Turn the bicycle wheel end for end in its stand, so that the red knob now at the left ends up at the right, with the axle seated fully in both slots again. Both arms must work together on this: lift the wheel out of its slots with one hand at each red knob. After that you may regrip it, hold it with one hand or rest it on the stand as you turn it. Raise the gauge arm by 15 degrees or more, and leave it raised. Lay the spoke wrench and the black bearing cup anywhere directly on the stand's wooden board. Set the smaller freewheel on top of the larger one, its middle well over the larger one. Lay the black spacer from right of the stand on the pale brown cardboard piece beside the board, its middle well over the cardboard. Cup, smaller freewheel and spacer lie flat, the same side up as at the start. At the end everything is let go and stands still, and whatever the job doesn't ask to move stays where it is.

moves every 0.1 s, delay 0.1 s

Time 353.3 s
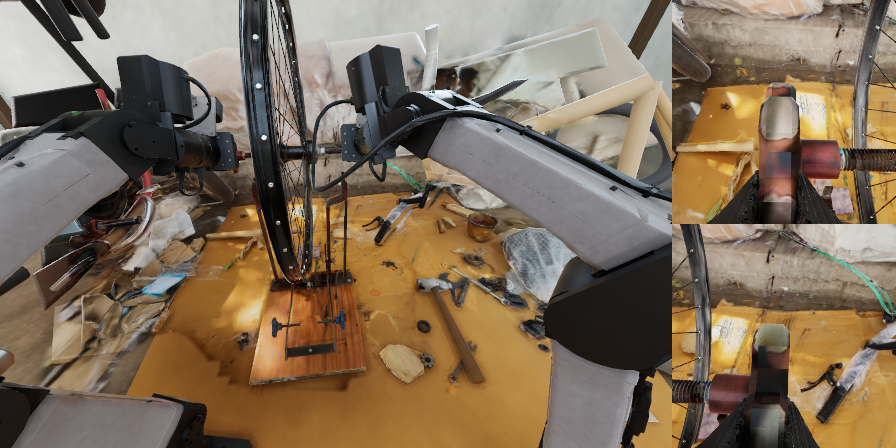C531 R511527381494529596600500506016 L436528376493531595600502507016

R502469496509499506490 L498473498511500503490
R502469496509499506490 L498473498511500503490
R504459491512500507490 L500459492515500503490
R507448485514500508490 L501445486520500503490
R511432477517501510490 L504424477526501504490
R510436478517500510490 L503427478525500504490
R513429473518501511490 L504416473528501505490
R515430471517501512490 L507413471529501505490
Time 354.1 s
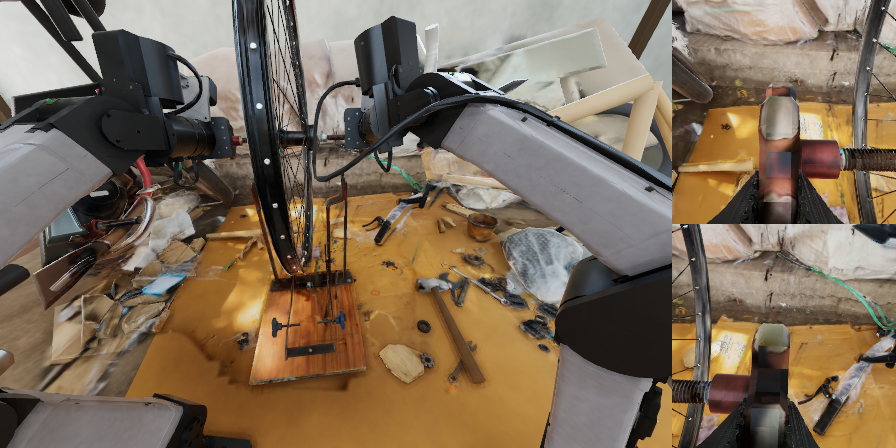C531 R513518377495522597600501505016 L438518373493521598600503506016

R512444480514500511490 L504430478524501503490
R514444478514500512490 L506426475525501503490
R517447475514501513490 L509425472526502504490
R521444472515501515490 L512417468530502504490
R518453478512501513490 L509430475526502503490
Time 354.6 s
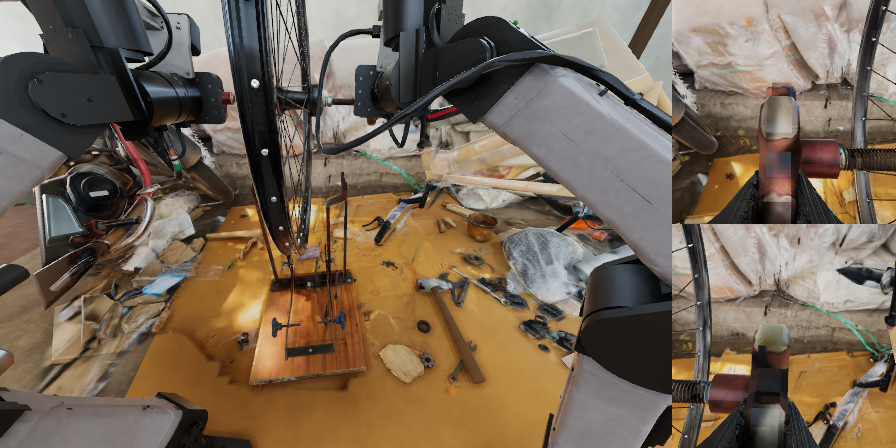C531 R517502368496509599600507504016 L443498366495501600599509505016

R518459480512501514490 L508434476526502503490
R516466484511500514490 L507438477525502503490
R518470483510500515490 L509439477524502503490
R519474482509501517490 L512436476525503506490
R520478482508501519490 L515435476526503508490
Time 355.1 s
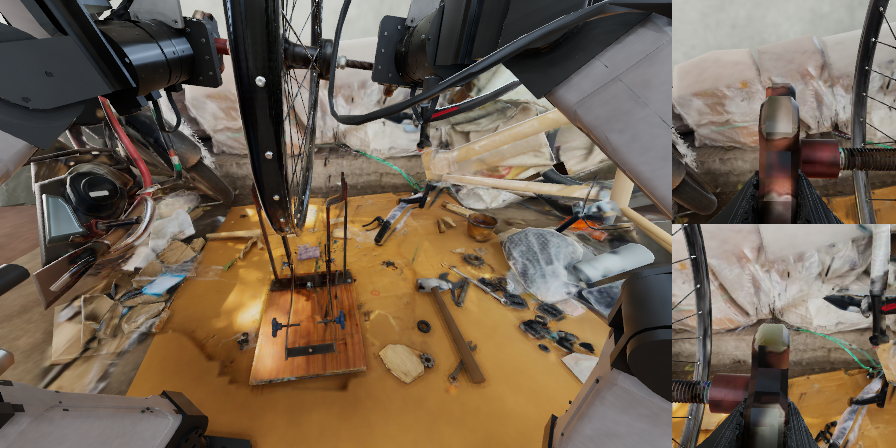C531 R523490360498499600599515502016 L449481359501480598599517502016

R516485488506500517490 L510447480522502506490
R515494490504499518490 L511452481522503508490
R513502492503498520490 L514454481522504510490
R512511492501498523490 L517456481524504513490
R512514491501498524490 L520456480525506515490
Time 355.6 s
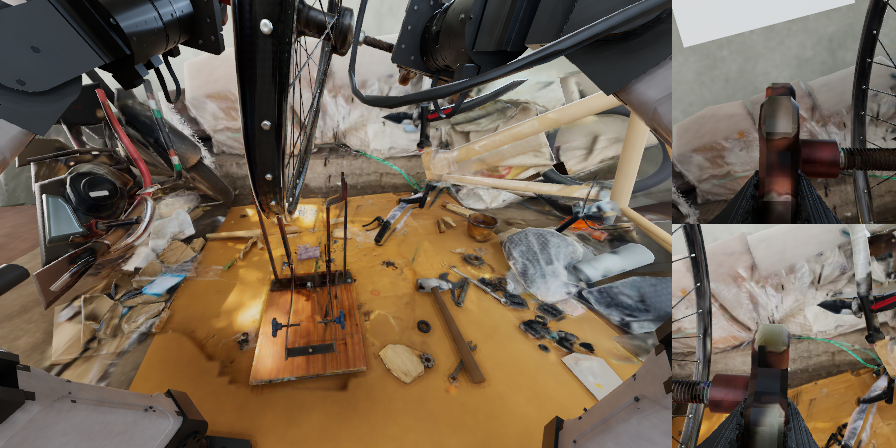C531 R529488354501496600596529500016 L457468354511464593595531501016

R510520493500497525490 L520459479526506515490
R506526495500496525490 L519462478527506516490
R503530497500495525490 L518466476527506516490
R500533498499494524490 L517468475527507516490
R497536499499493523490 L516472474527507515490
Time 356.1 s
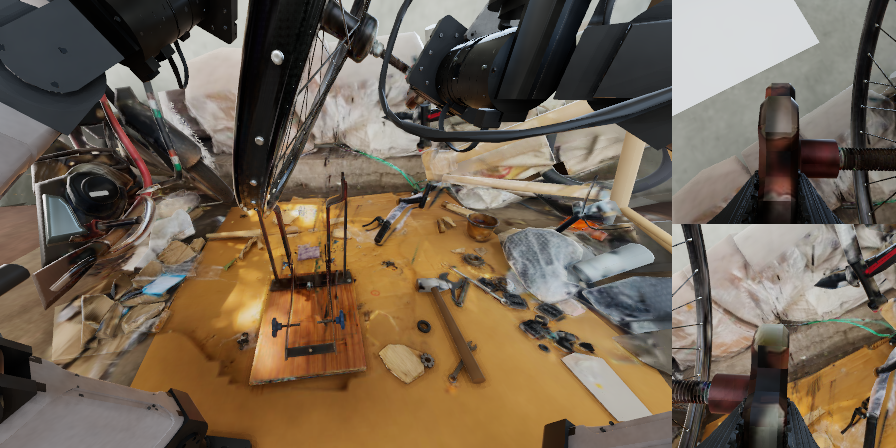C531 R534498349501499600586551499016 L468462351529453583585552500016

R495538500498492522490 L516474474527507515490
R493541501498492521490 L515478474527507514490
R491542502498491520490 L514479473527508514490
R489545502498491519490 L513481473526508514490
R486547503498491519490 L512483472526508514490
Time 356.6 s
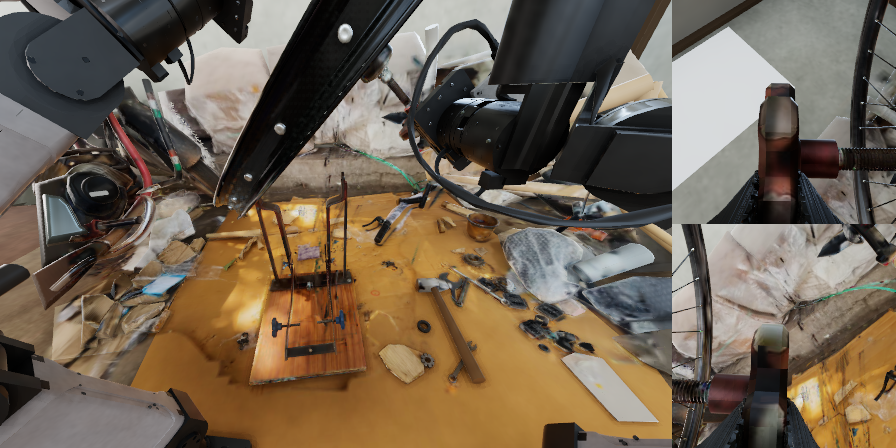C531 R533511347496500600570571503016 L478461346551448568569572504016

R484548503498491518490 L510486473525508513490
R483548504498490517490 L508487473524508512490
R480550505498490516490 L507490475523508513490
R477553505497490516490 L506492477522507513490
R474555506496490516490 L505495480521507513490
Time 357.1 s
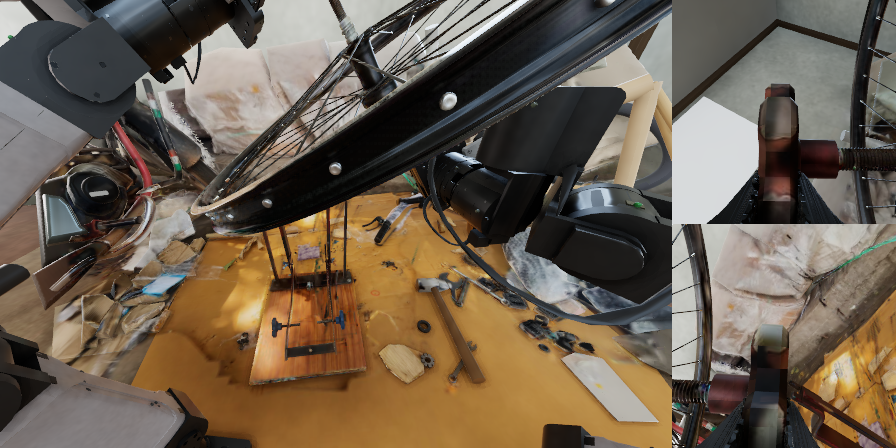C531 R530525345487497599552585509016 L487463341572452550550586510016

R472557507496489516490 L503495481520506513490
R476547507496490512490 L498490482518504508490
R474548506496490512490 L498490483519504508490
R471550505496489512490 L497491483519504508490
R472549506495490511490 L496490484519503507490
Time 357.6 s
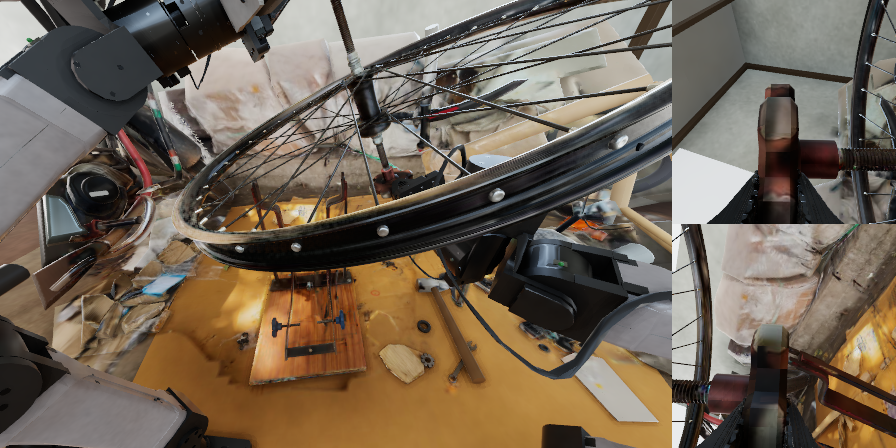C531 R524538345480494598535593513016 L493470338586464535534593513016

R469553507494489511490 L496494489518502508490
R467558508493489512490 L497496493518502509490
R468558507493489511490 L497496493517502508490
R469558505492488511490 L498498495516502508490
R471556504492488509490 L497496495516501506490
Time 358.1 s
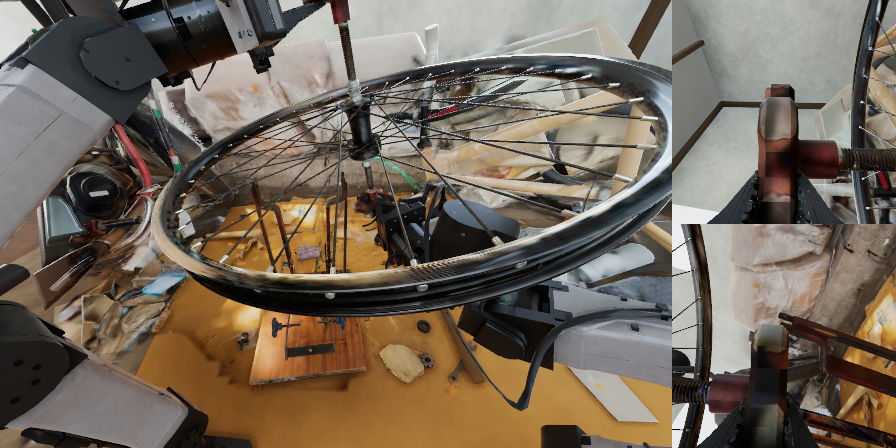C531 R516548345473490596520597515016 L496476337595478523519597516016

R472553502493488508490 L496494495516501505490
R474550502493489507490 L495492495516501504490
R477547501492489505490 L494489496516500502490
R479544501492490504490 L494486496516499500490
R481543501492490503490 L494485497516498499490
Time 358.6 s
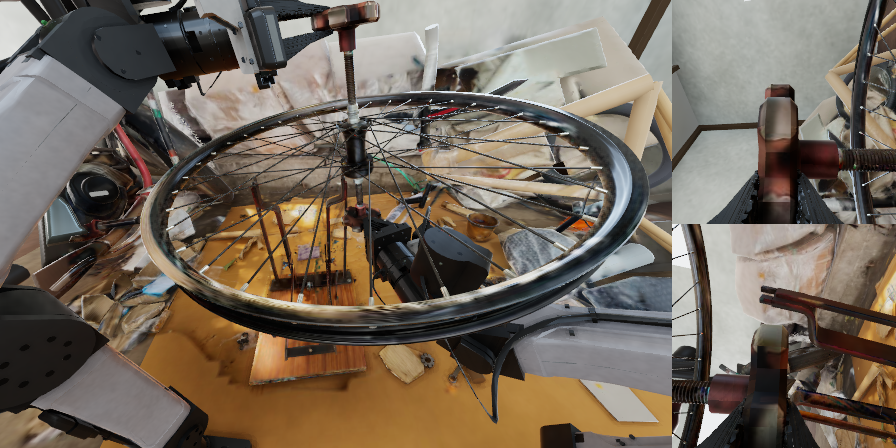C531 R511556345469488594510598516016 L498482337598488516509598516016

R481543501492490503490 L494484497516498499490
R482543500492490502490 L494484498516499498490
R483544500491490502490 L494484499516499498490
R482544500491490502490 L494483499516499498490
R483542500491491501490 L494481499516498497490
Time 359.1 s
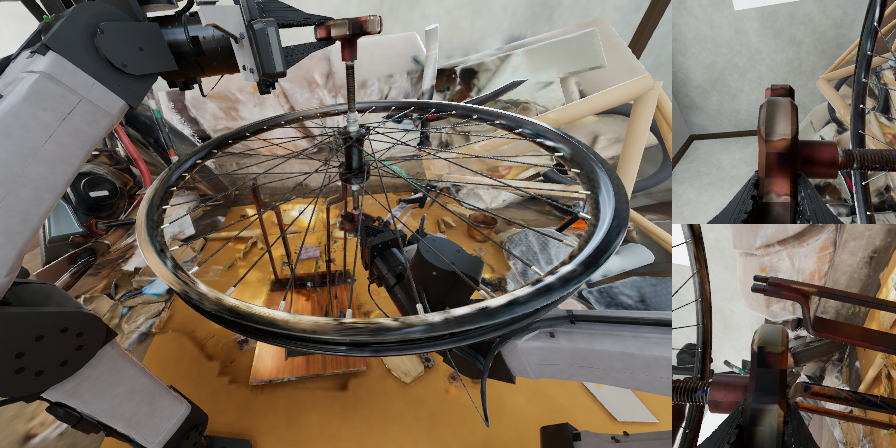C531 R509558345467487594506599516016 L499484336599493513505599516016

R485540500492491500490 L493480498516497496490
R486539499492491500490 L492479497517497495490
R487538499492491499490 L492478497517497495490
R487537500492492499490 L492477498517497495490
R487537500492492499490 L492477498516497494490
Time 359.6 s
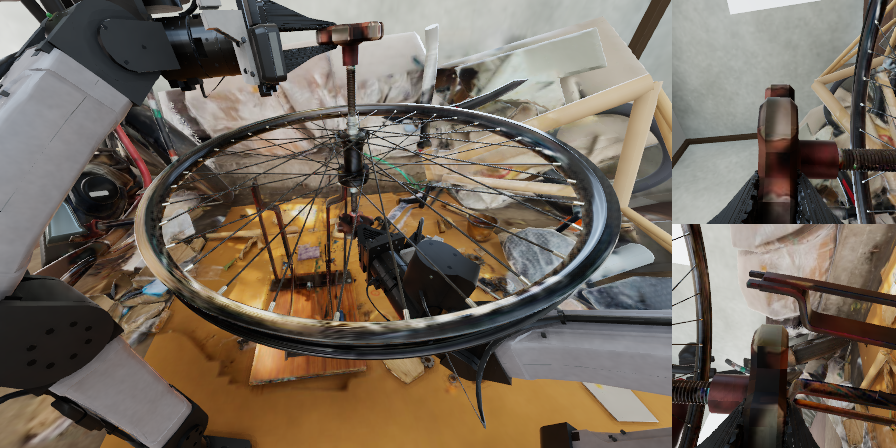C531 R508559345466487593504599516016 L499485337599495512503599516016

R487537500492492499490 L492477498516497494490
R487537500492492499490 L492477499516497494490
R487537500492492499490 L492477498516497494490
R488537500492492499490 L492477498516497494490
R489535500492492499490 L492476499516496494490
R491532500492494498490 L492473499516496493490
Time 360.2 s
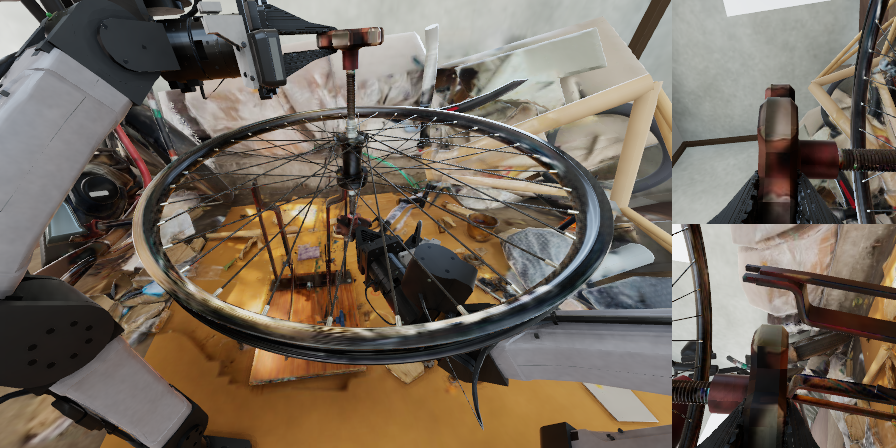C531 R507561345465486593502599515016 L499487336599496512502599516016

R493528501493495497490 L491470498517496492490
R493527501493496497490 L490469497518496492490
R494526501493496496490 L490468496518496491490
R494526501493496497490 L490468496518496491490
R494540502490496492514 L490468496518496491490
R494552503487497488506 L490468496518496491490
R494553503487497487500 L490468496518496491490
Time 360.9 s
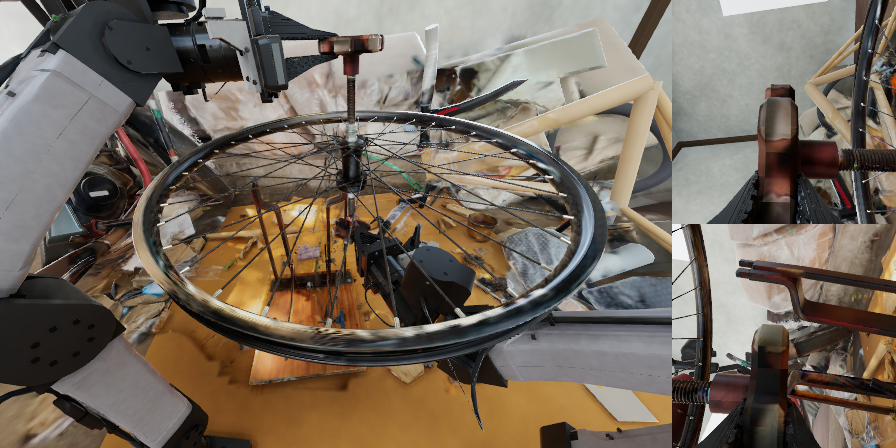C531 R506562345463487592501599515021 L499488337599497512501599515016

R495555504486497487540 L491468495517497491490
R495554503486497487540 L493468492517498491490
R496553503487498487538 L494467489517500492490
R496553504487498487518 L495468487517501492490
R497553504487498487510 L495467486516501492490
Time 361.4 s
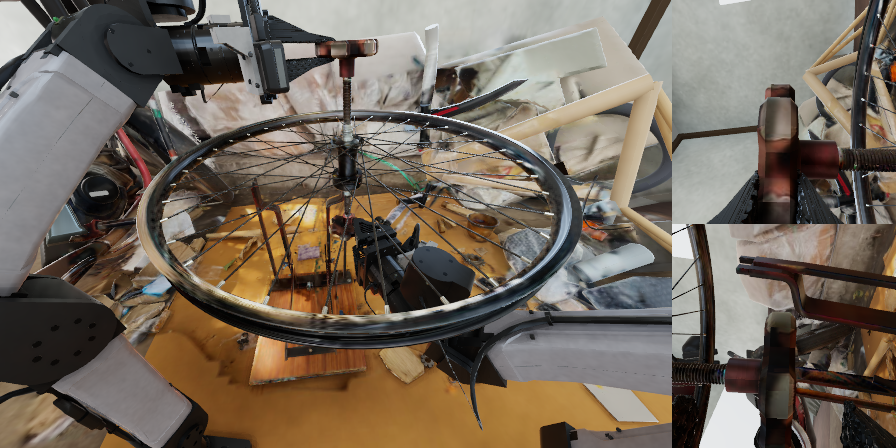C531 R506562345463487592501599515075 L498488340599497516500599516016

R497553504487498487500 L495467486516501492490
R497552503487498488500 L495467486516501492490
R497552503487498488500 L495467486516501492490
R500553495487498488500 L495467486516501492490
R503553488487498488500 L495467486516501492490
R505551483487498488500 L495468486516501492490
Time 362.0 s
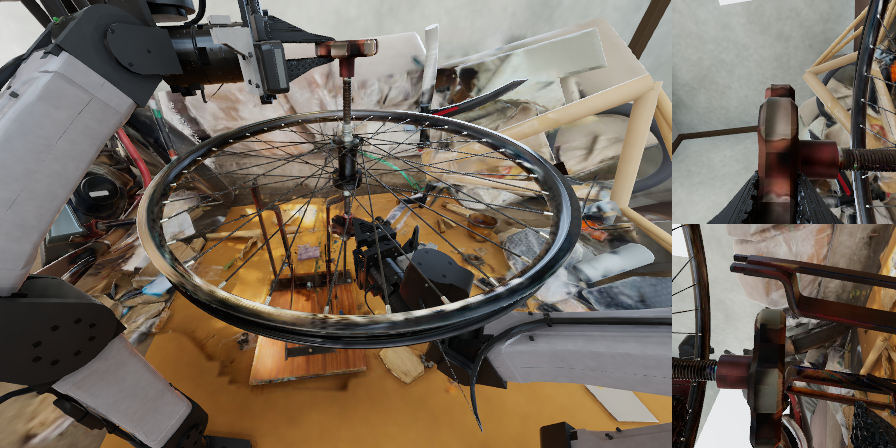C531 R506564344462488592503599514080 L498488340599497516500599517016

R508544483489500490500 L495468486516501492490
R509543488489501490500 L495470487515501492490
R508547492488502488500 L496471488514501493490
R508546494488502488500 L496472488514501493490
R507545494488502488500 L496473488513501493490
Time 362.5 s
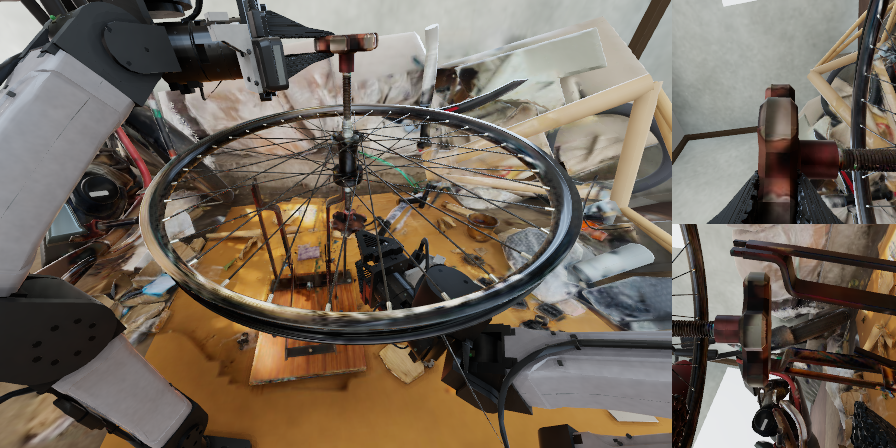C531 R507565337459488590501599514080 L498486339599496516501598519016

R507547494488501487500 L496475489513501493490
R506550495488501487500 L497476490512501494490
R506550497488501486500 L497476490512501494490
R504549499488501486500 L497476490512501494490
R503547501488501486500 L497476490512501494490
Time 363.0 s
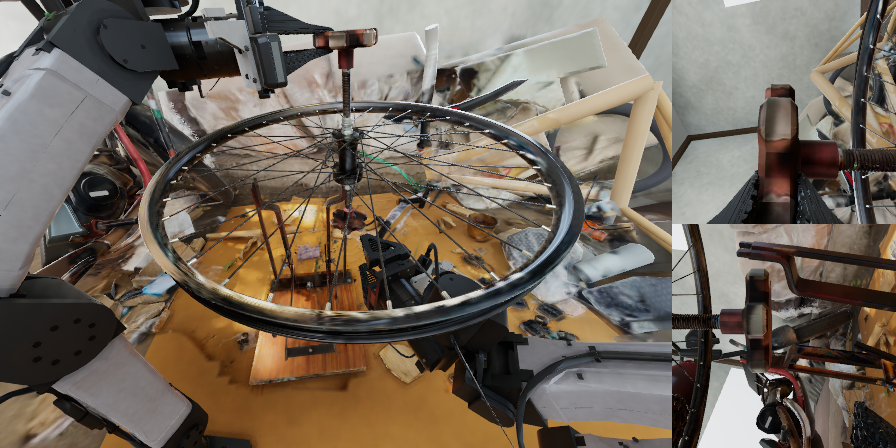C531 R508565334459487590500599514080 L498486339599495516501598520016

R502547502488501486500 L497477490512501494490
R502548502488501486500 L497478491512501494490
R502548502488501486500 L497480492511501494490
R501548502488501486500 L498480492511501494490
R501548502488501486500 L498480492511501494490
R501548502488501486500 L498480492511501494490
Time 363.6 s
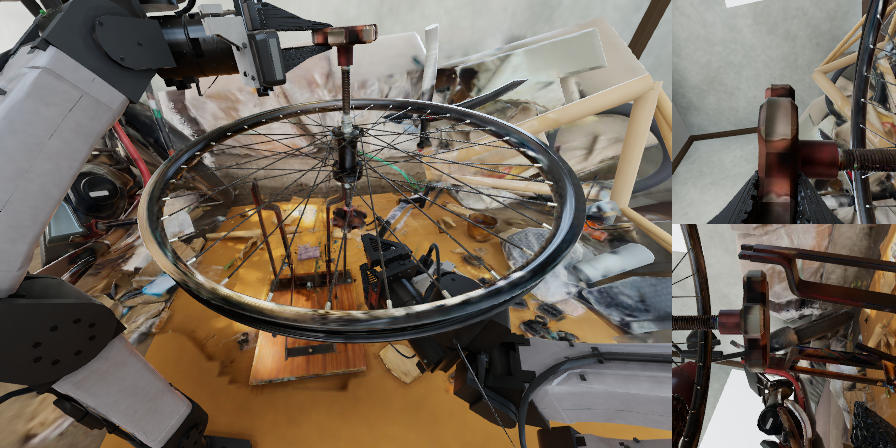C531 R509565334460487591499599514080 L498485338599495516502598521016

R501547502488501486500 L497480492511501494490
R501548502488501486500 L497480492511501494490
R501548502488501486500 L497480492511501494490
R501548502488501486500 L498480492512501494490
R501547502488500486500 L498480492512501494490
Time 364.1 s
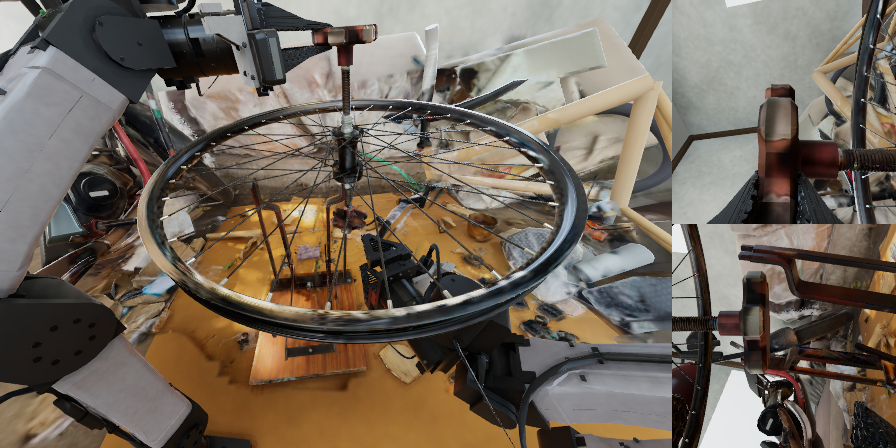C531 R509565334460487591499599514080 L498485338599495516502598520016

R501547502488500486500 L498480492512501494490
R501547502488500486500 L497480493512501494490
R501547502488500486500 L497480493512501494490
R501547502488500486500 L498480492512501494490
R501547502488500486500 L498480492511501494490
R501544502489500486500 L498481492511501494490
R501536502491500488500 L497481493511501494490
R500527502493501490500 L497481493511501494490
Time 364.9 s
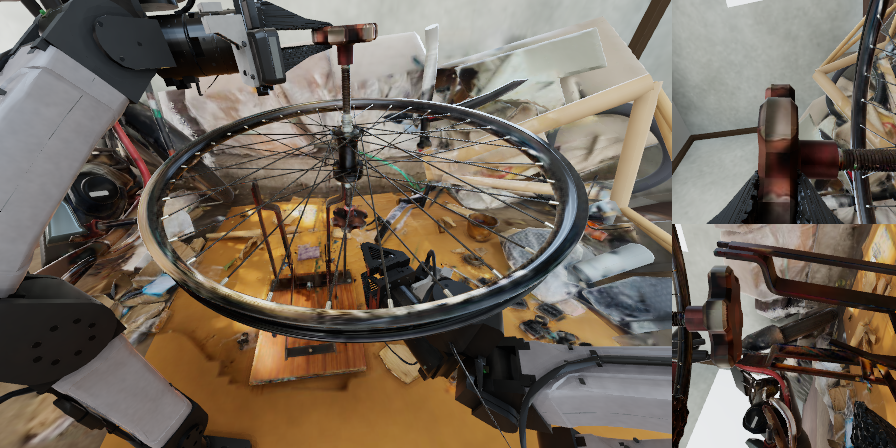C531 R509571334460493591504600509080 L498485338599495516502598520016

R500523502494501491500 L498481493512501495490
R500522502494500491500 L498481492512501495490
R500522502494500491500 L498481492512501495490
R500521502495500491500 L498481493512501495490
R500520502495500492500 L497481493512501495490
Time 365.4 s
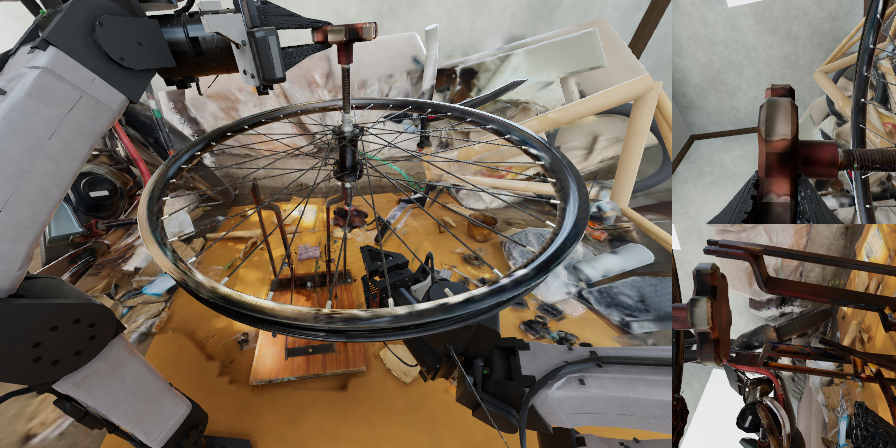C531 R509572334460495591505600508080 L498484338599494516502598520016

R500520502495500492500 L497481492512501495490
R500519502495500492500 L498481492512501495490
R506517507501500486481 L498481492512501495490
R511515513507499481481 L498481492512501495490
R522512520512498477490 L497481493512501495490
R528505523515497476500 L497481493512501495490
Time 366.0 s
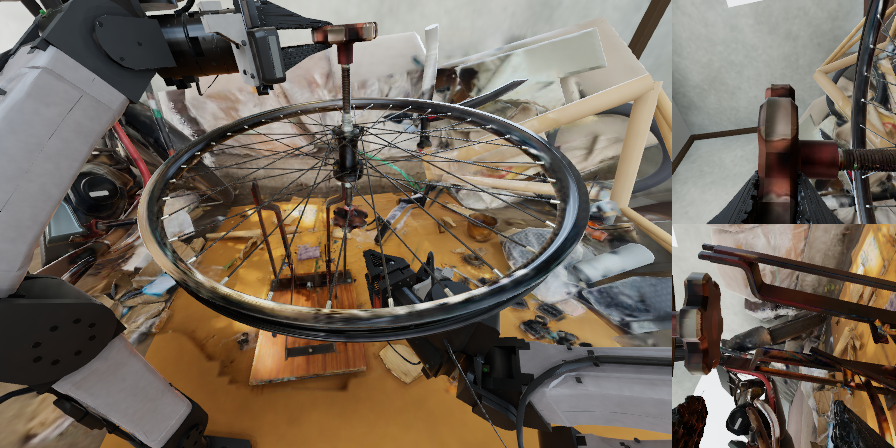C531 R512574336461495592512599511062 L498484338599494516502598520016

R520501516513496479500 L498481492512501495490
R519496513513494481500 L498481492512501495490
R521496513512493481500 L498481493512501495490
R529499517512495480500 L497481493512501495490
R529499515512495480500 L497481493512501495490
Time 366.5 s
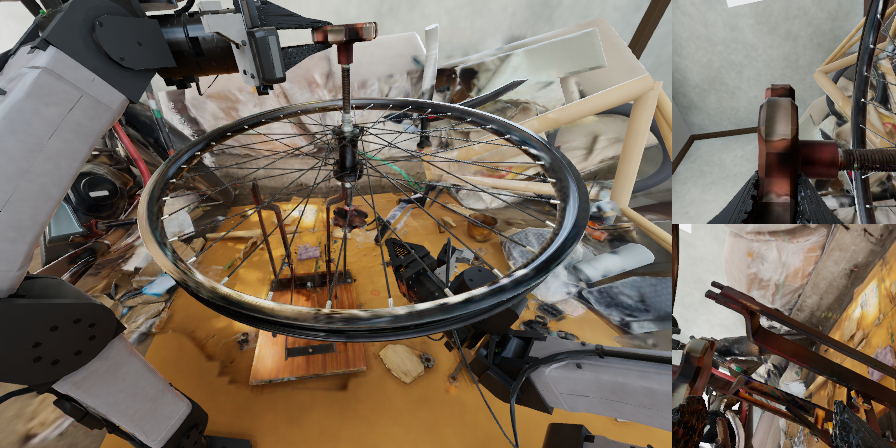C531 R527572346462488592530592525062 L498484338599494516502598520016

R526499513511493480500 L498481492512501495490
R526498512511493480500 L498481492512501495490
R516499508508493484500 L498481492512501495490
R514498507508493484500 L498482494511501495490
R518498510508494484500 L498484494510501495490
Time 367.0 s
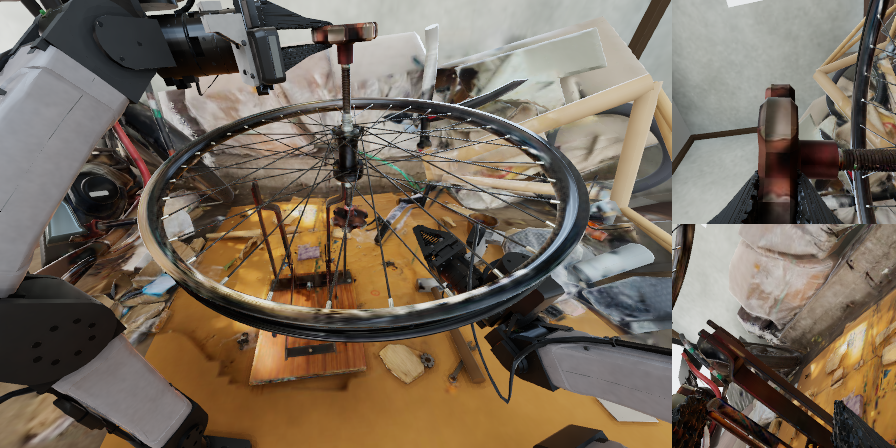C531 R542569352460481590545581537062 L498484338599494516502598520016

R529496516508496483500 L499485495510501496490
R520495513507496486500 L499485495510501496490
R517488512508494486500 L499486496509501496490
R520484512510495486500 L499487497509501496490
R531483516511497485500 L500489497508501496490
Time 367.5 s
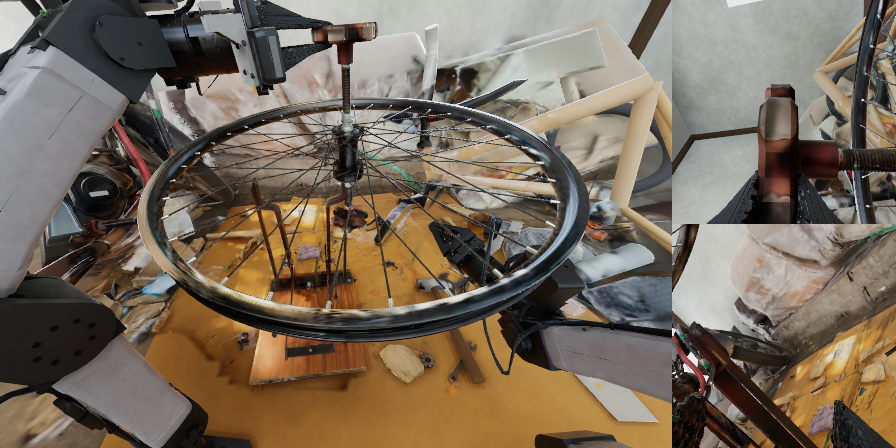C531 R553568357456480588555571544062 L498484338599494516502598520016

R524487513508497487500 L500489497508502496490
R522486511508496486500 L501490498508502497490
R525485510509496485500 L501491499507502497490
R534484514509498484500 L501492499507502497490
R525490511506498487500 L501492499506502497490
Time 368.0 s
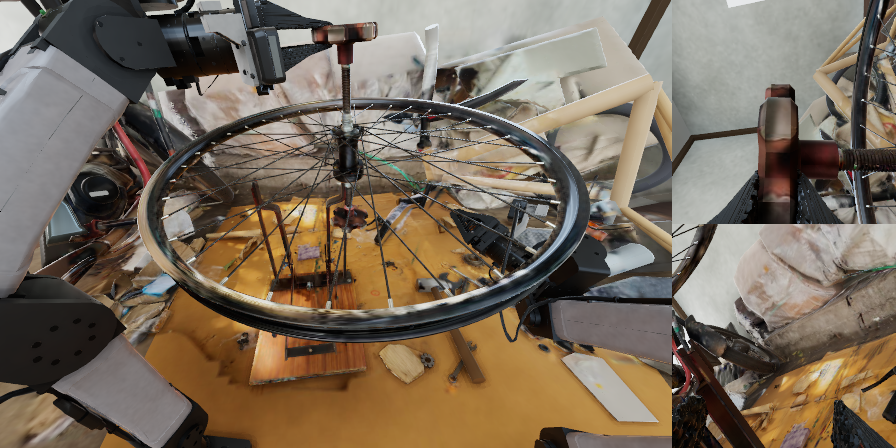C531 R566562361454476585564557551062 L498484338599494515502598520016

R524488510506498487500 L502494500506502497490
R527486510507498486500 L502495501505502498490
R537483513508500485500 L503496502505502498490
R529488511505500488500 L502496502505502498490
R527487509505499487500 L503497503504502498490
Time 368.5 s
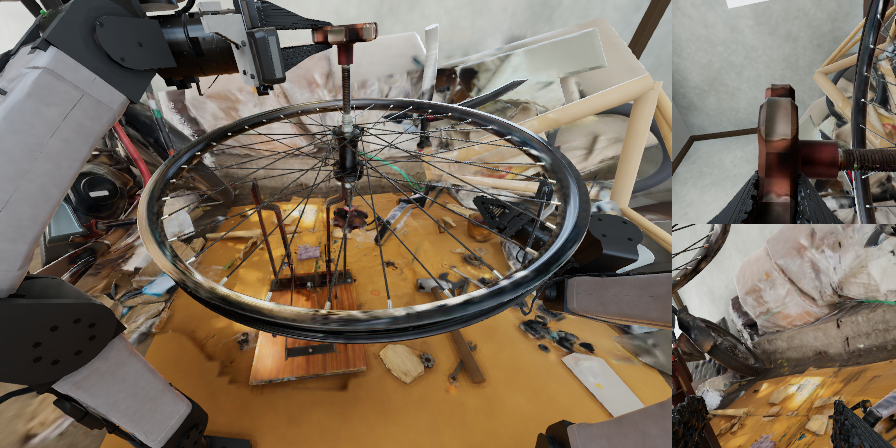C531 R579554364451473583572540556062 L498485338599494515502598520016

R529486510505499486500 L503498503504502498490
R538482513506501485500 L504499504503502499490
R538479512506501484500 L504499504503501499490
R535477510506501484500 L503499504503501498490
R532477510506501485500 L503498504504501498490
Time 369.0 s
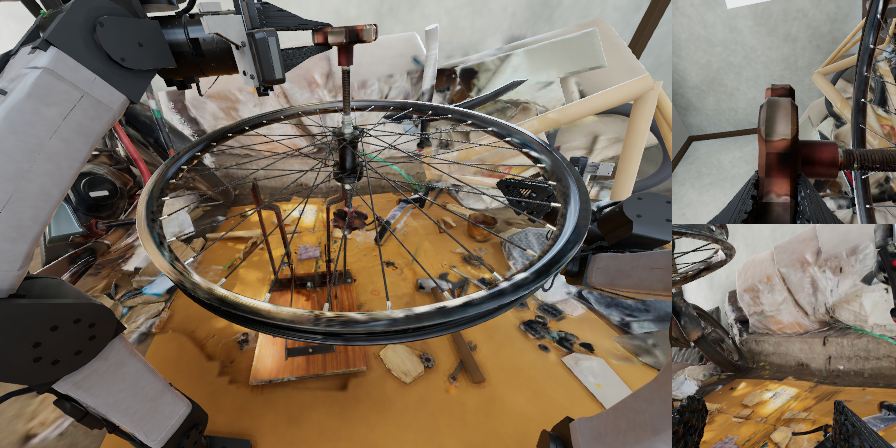C531 R590544366446472580578519560062 L498485338599495515502598519016

R529476509505501486500 L503497505504501498490
R527475509505501486500 L503495503505501498490
R525476509504501487500 L503495503505501498490
R522473508504502488500 L502495503505501498490
R520472507504502488500 L502495503505501498490
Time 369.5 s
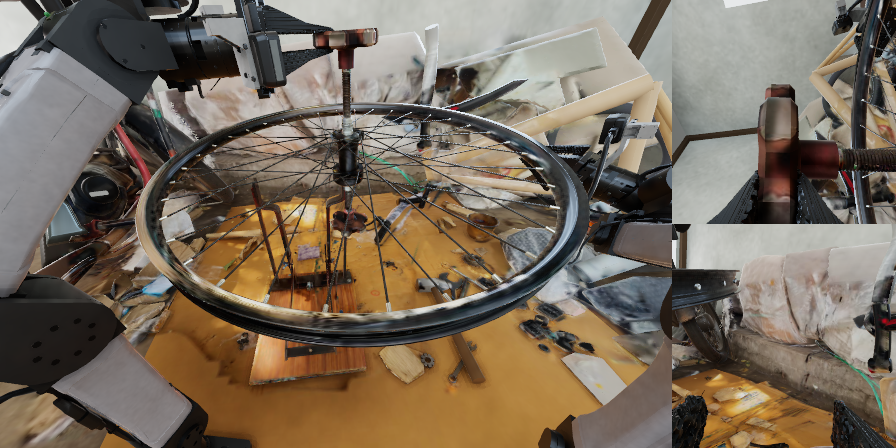C531 R597529366440473575579490560062 L498486339599496515502598518016

R519474507503502490500 L502495503505501498490
R516473507503502491500 L503495503505501497490
R513474507502502492500 L503495503505501497490
R512475507501503494500 L503495503505501498490
R508474506501503494500 L502493502506501497490
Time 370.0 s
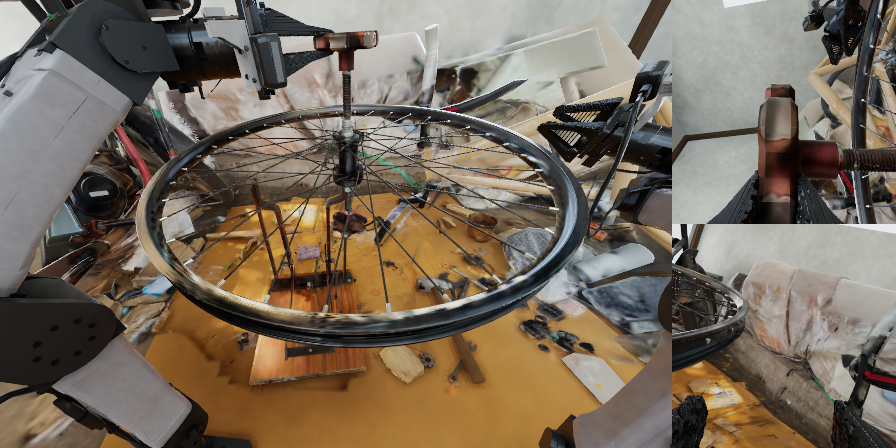C531 R596512363434475571574461556062 L498486339599496515501598518016

R505475506500502495500 L501492502506501497490
R502475505500502496500 L501492502506501497490
R495474503501501496500 L502492501506501497490
R489475502501500496500 L502492501506501497490
R484474499502500495500 L502492501506501497490
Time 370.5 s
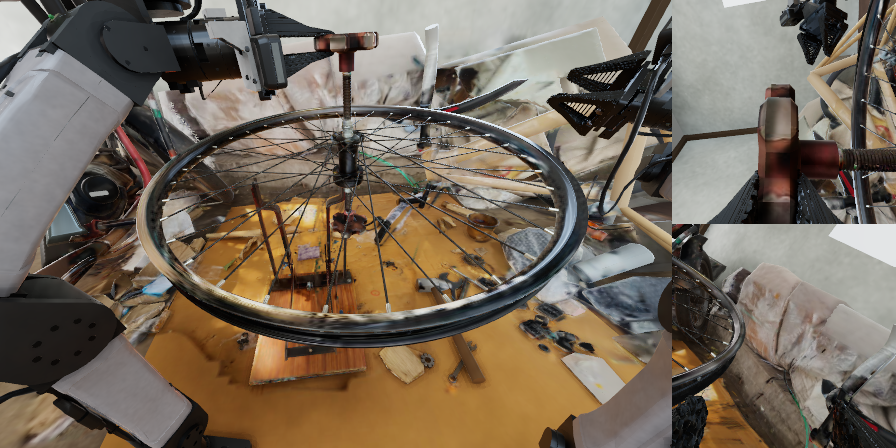C531 R592501360430478568566442548062 L498486339599496515501598518016

R476473495503499494500 L501492501506501497490
R472474492504498493500 L502492501506501497490
R472477493504498494500 L502492501506501497490
R471483495504498494500 L502492501506501497490
R471487496503498494500 L501492502506501497490
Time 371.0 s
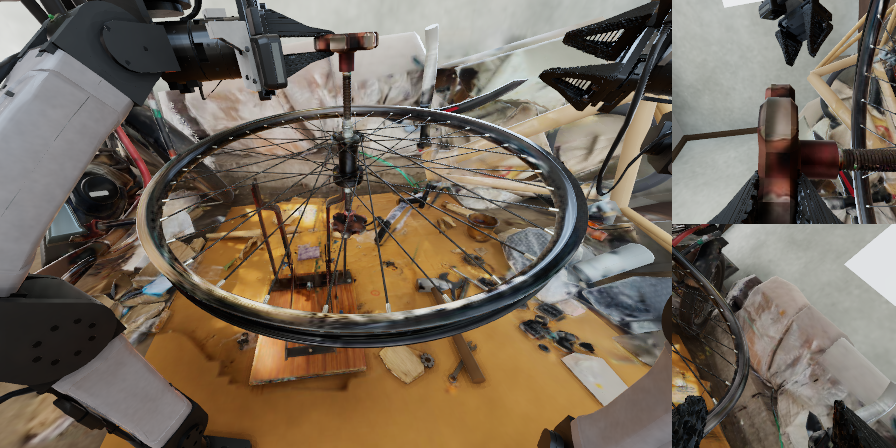C531 R579490353424480562552424540062 L498486339599496515501598518016

R473490497502498495500 L501492502506501497490
R472492496503497495500 L502492502506501497490
R471495496503497494500 L502492501506501497490
R473498498502497495500 L502492501506501497490
R471500497503496494500 L502492501506501497490
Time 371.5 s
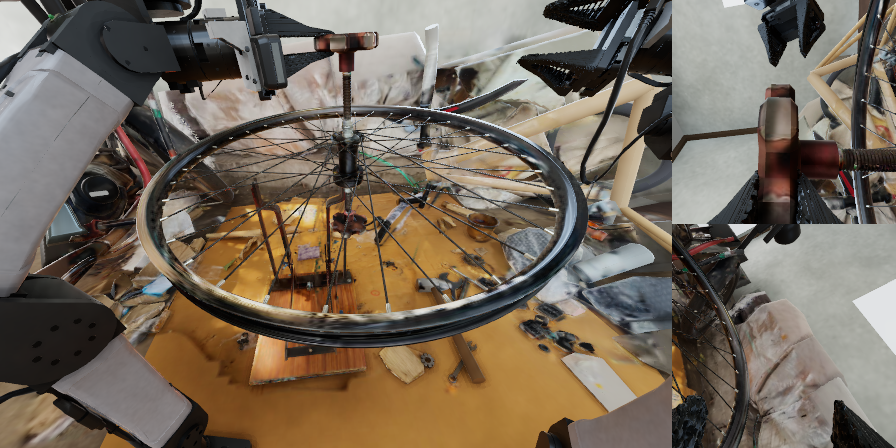C531 R564486347417482554538412529062 L498486339599496515501598518016

R469502495504496494500 L502492501506501497490
R472504497503496495500 L501492502506501497490
R471506496504496494500 L501492502506501497490
R469507496505496493500 L501491501506501497490
R473507498503497494500 L502491500507501497490
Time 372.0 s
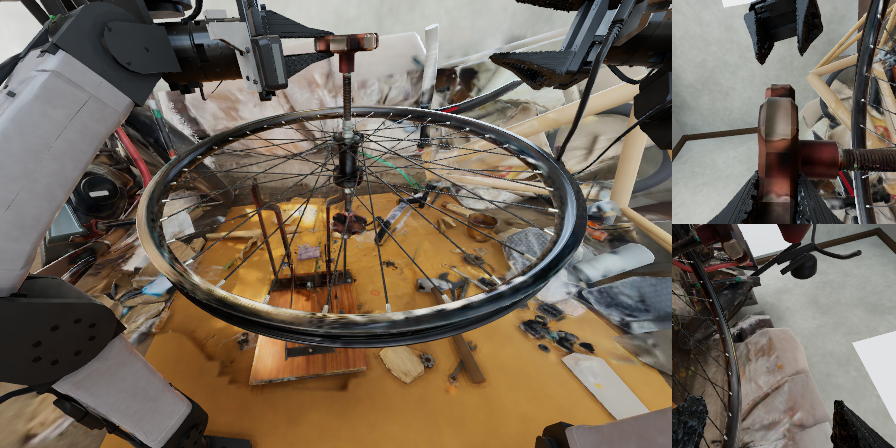C531 R549484341411485542523404516062 L498487339599496515501598517016

R471509498505497494500 L501491500507501497490
R470511498506497493500 L501491501507501497490
R476512502503499495500 L501491501507501497490
R477512504504499494500 L501491500507501497490
R477515508503500494500 L501491500507501497490
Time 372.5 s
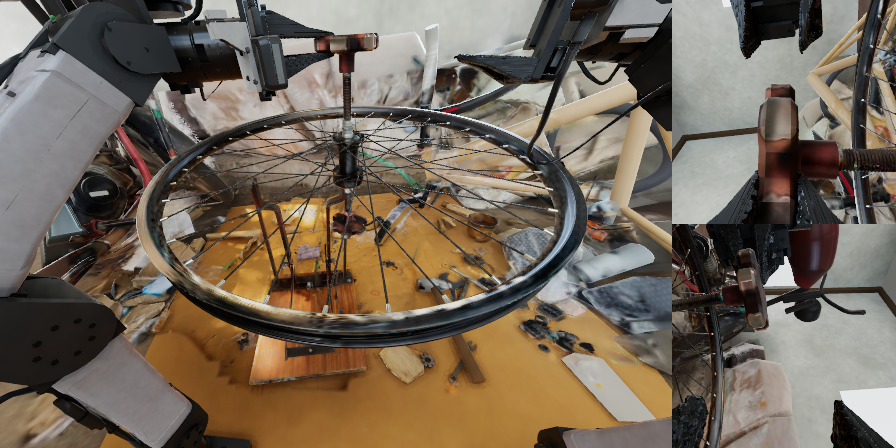C531 R536484334405489529511401498062 L498487339599496515501598517016

R476516508503499494500 L501491501507501497490
R485518515498501496500 L501491500507501497490
R489520521495502496500 L501491500507501497490
R489520522494502496500 L501491500507501497490
R487518519495501496500 L501490500507501497490
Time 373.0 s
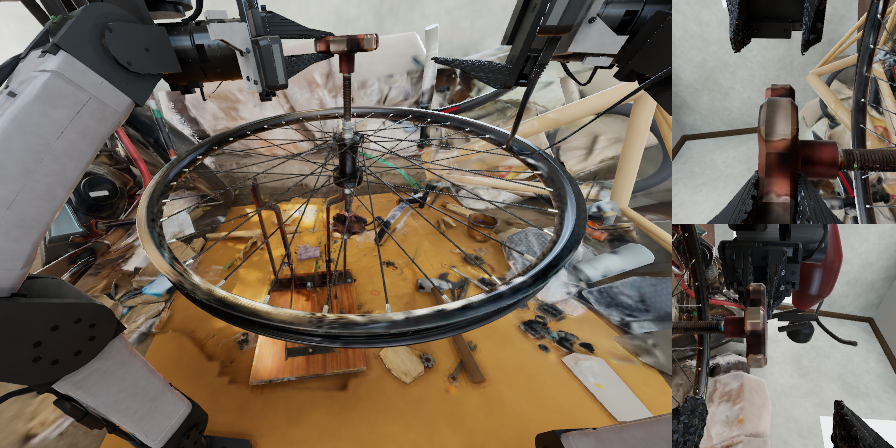C531 R528485331403491523506401484062 L498487339599496515501599517016

R488518516495501496500 L501490500507501497490
R490517516494502496500 L501490500507501497490
R491516515494502496500 L501490500507501497490
R491516515493501497500 L501490500507501497490
R491517515493501497500 L501490500507501497490
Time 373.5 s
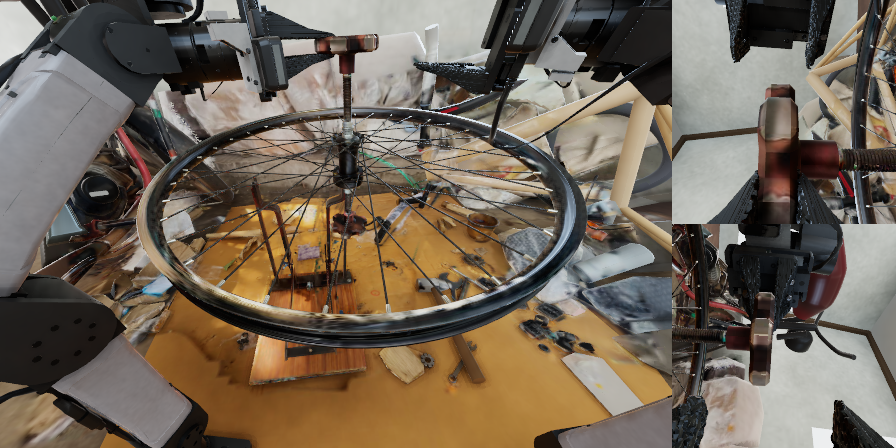C531 R523486332402493520503402478062 L498487339599496515501599517016

R492517515492501497500 L501490500507501497490
R495516515492502497500 L501490500507501497490
R497515514491502498500 L501490501507501497490
R498514513490502498500 L501489501507500497490
R498514512490502498500 L500489500507500496490
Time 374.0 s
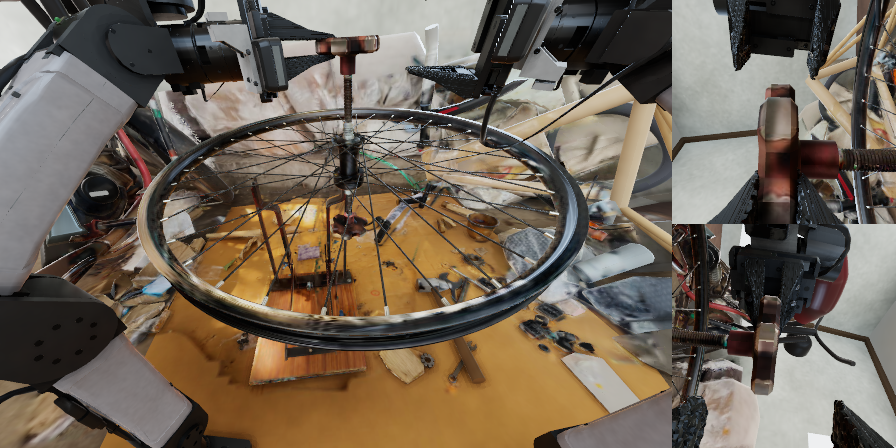C531 R521487333402494519502403475062 L499487339599497514501599517016

R498514512490502498500 L499488499508500496490
R498514512490502498500 L499487499508500496490
R499513512490502498500 L498484497509500496490
R499513512490502499500 L498482496509500495490
R498514513489502499500 L498482495509500495490
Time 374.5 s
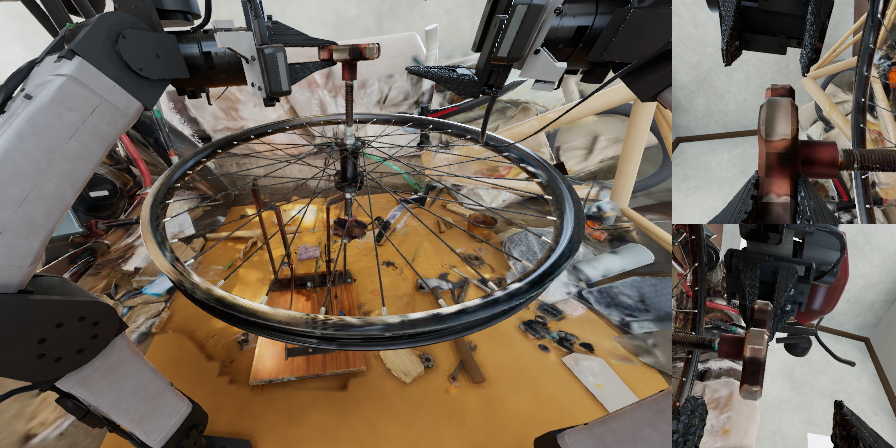C531 R521487333402494519501403475062 L499489340599498514500599515016

R498514513489502499500 L498482496509500495490
R498514513489502499500 L498483496509500495490
R499514512489502499500 L498482496509500495490
R499514512489502499500 L498482495509500495490
R499514512489502499500 L498483495509500495490
R499514513489502499500 L498483496509500495490
R499514512489502499500 L498483496509500495490
R499514512489501499500 L497482496509500495490
R498514511489501499500 L498482495509500495490
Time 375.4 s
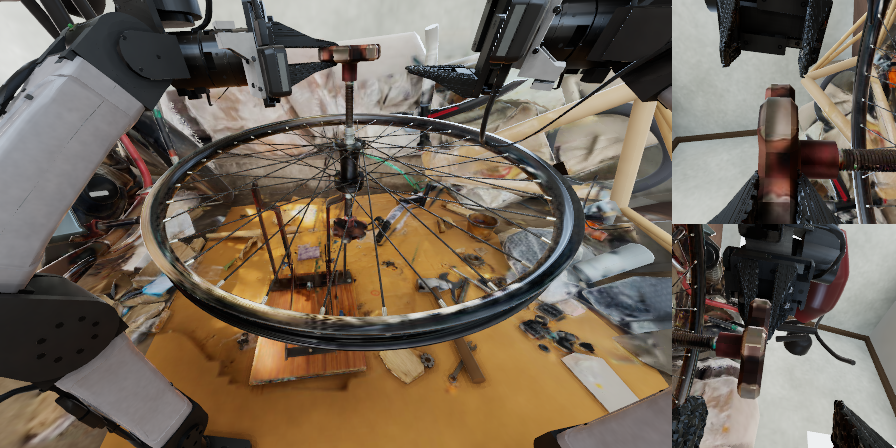C531 R521487333402494519501403475062 L499489340599498514500599515016

R498514511489501498500 L498482495510500495490
R498514511489501498500 L498482495509500495490
R499514511490501499500 L497482496509499495490
R499512509491501499500 L497482496509500495490
R499512508492501499500 L497482495509500495490
R499511508492501499500 L498482495509500495490
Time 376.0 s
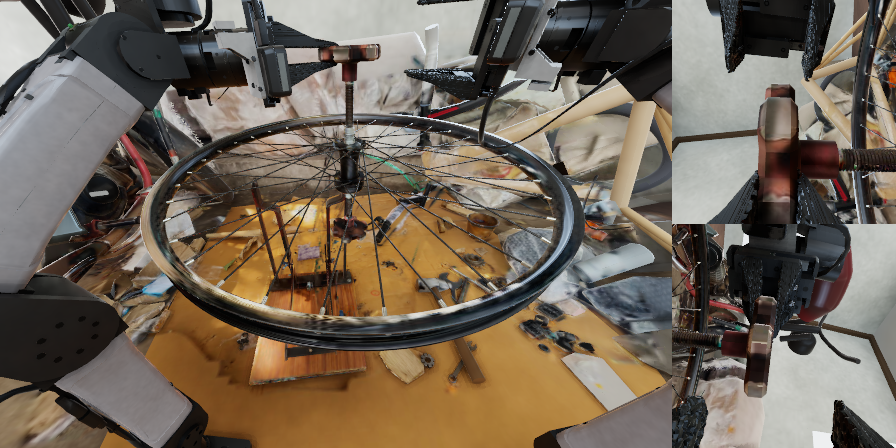C531 R521488334402495520501403477062 L499489340599498514500599515016

R499511508492501499500 L498482495509500495490
R490512509491501499500 L498482495509500495490
R481513511490501500500 L497482495509500495490
R482513511490501500500 L497482495509500495490
R483513516490502499500 L497482495509500495490
R484513520490503499500 L498482495509500495490
R483513519490503499500 L498482495510500495490
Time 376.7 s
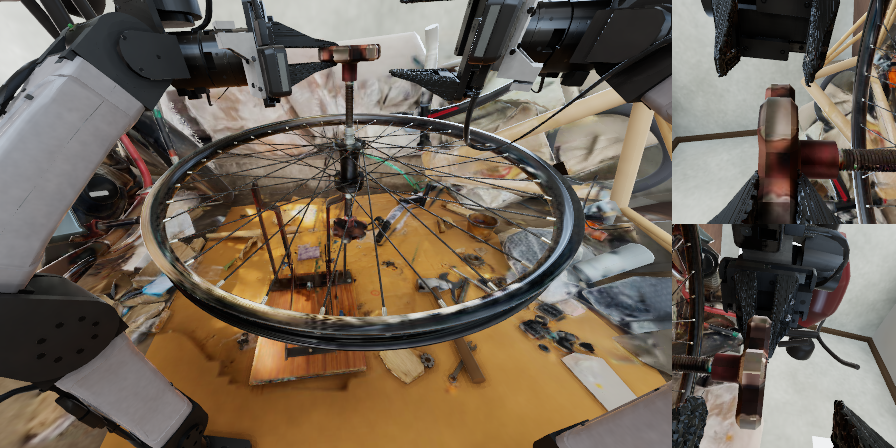C531 R515488333402494518502402478062 L499489340599498514500599515016

R485510515491503498500 L498482495509500495490
R492507510493503498500 L498482496509500495490
R493506509493503498500 L498482495509500495490
R493509509493502498500 L498482495509500495490
R490509510493502498500 L498482495510500495490
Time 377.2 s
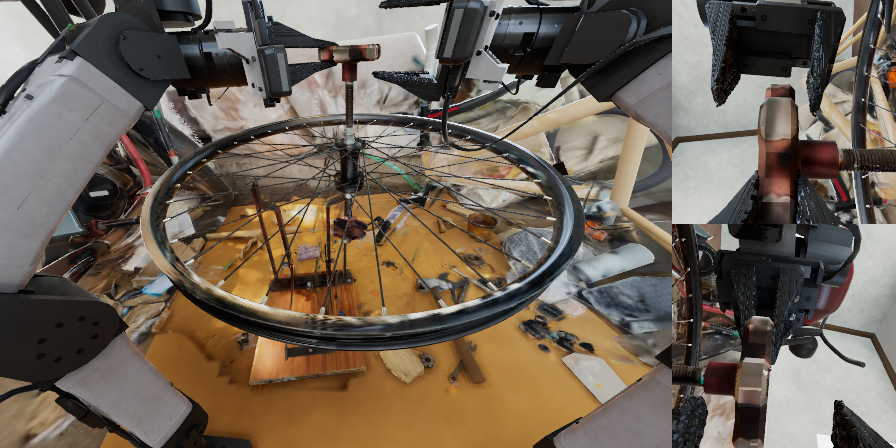C531 R511487336402493519502402480062 L499489340599498514500599515016

R490510511492501497500 L497482496509500495490
R490509511492502497500 L497482496509500495490
R493510510493502497500 L498482495510500495490
R496513508493502497500 L498482495510500495490
R498513508493501497500 L498482495509500495490
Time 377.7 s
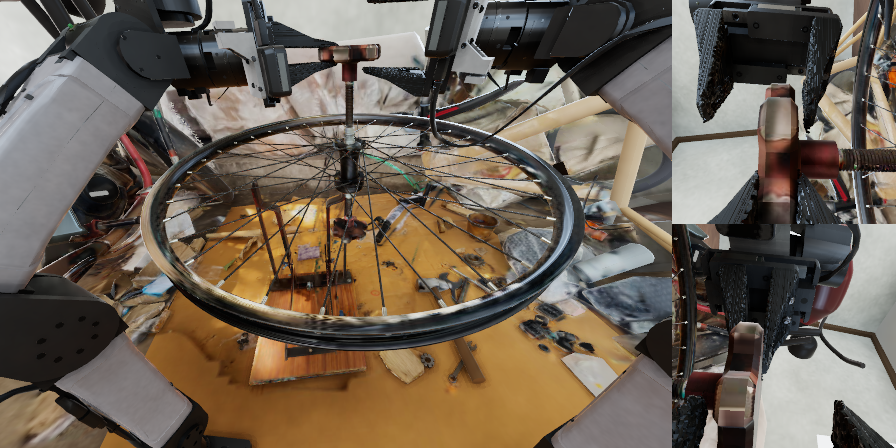C531 R508486337402493520503402480062 L499489340599498514500599515016

R498513508493501497500 L498482495509500495490
R498513508493501497500 L498482495510500495490
R498513508493501497500 L497482495510500495490
R498513507493501497500 L497482496509500495490
R498513507493501497500 L498482495509500495490
R498512507494501497500 L498482495509500495490
R498510506495501498500 L498482495509500495490
